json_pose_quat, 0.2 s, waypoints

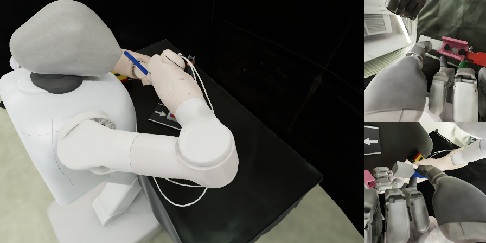R 308 25 326, -32 51 -80, -95 -19 26, 11, tips -41 -87 195, -39 -105 194, -22 -78 97, -3 -80 91, 16 -85 80. L 424 24 240, -31 -86 41, 64 -51 -58, 33, tips -45 76 196, -43 118 196, -25 78 97, -3 80 93, 15 86 83. Camera -18 -594 950, 36 49 -79, 80 -61 -1
{"right": {"position": [0.308, 0.025, 0.326], "rotation": [0.088, -0.708, 0.632, 0.302], "gripper": 0.011, "thumb": [-0.041, -0.087, 0.195], "index": [-0.039, -0.105, 0.194], "middle": [-0.022, -0.078, 0.097], "ring": [-0.003, -0.080, 0.091], "little": [0.016, -0.085, 0.080]}, "left": {"position": [0.424, 0.024, 0.240], "rotation": [0.222, 0.312, 0.444, -0.810], "gripper": 0.033, "thumb": [-0.045, 0.076, 0.196], "index": [-0.043, 0.118, 0.196], "middle": [-0.025, 0.078, 0.097], "ring": [-0.003, 0.080, 0.093], "little": [0.015, 0.086, 0.083]}}

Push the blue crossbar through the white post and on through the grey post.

{"right": {"position": [0.286, 0.013, 0.320], "rotation": [0.059, -0.682, 0.654, 0.322], "gripper": 0.000}, "left": {"rotation": [0.222, 0.312, 0.445, -0.810], "gripper": 0.035, "index": [-0.043, 0.117, 0.196]}}
